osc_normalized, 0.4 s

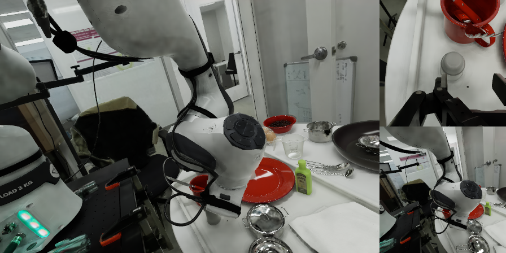R 399 -66 94, -3 55 -83, 100 3 -1, 61. Camera 246 -479 507, 29 89 -34, 88 -39 -28

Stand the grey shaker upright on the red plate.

[-0.072, 0.008, -0.016, 0.006, 0.005, -0.045, -0.41]
